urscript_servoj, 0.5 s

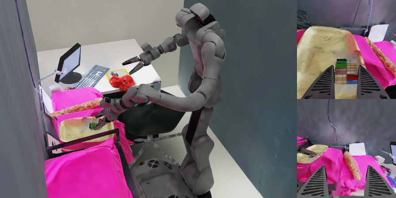R joints -144 3 8 -167 4 -24 7, 232 -252 206, 93 2 -36, 2 -100 1, 119. L joints 41 33 29 -97 -74 58 22, 528 60 72, 58 -43 -69, -35 -90 26, 73. Base. Camera 805 1584 1276, -30 -77 -56, -93 37 0
servoj([-2.5075, 0.0580, 0.1436, -2.9200, 0.0679, -0.4249, 0.1212]) # right
rq_move(2) # right
servoj([0.7215, 0.5834, 0.4982, -1.6976, -1.2961, 1.0156, 0.3760]) # left
rq_move(101) # left
set_base([0.000, 0.000, 0.0000])

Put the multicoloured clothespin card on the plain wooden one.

servoj([0.8554, 0.6726, 0.3422, -1.9212, -1.3723, 0.9707, 0.4345]) # left
rq_move(63) # left
set_base([0.000, 0.000, -0.0011])
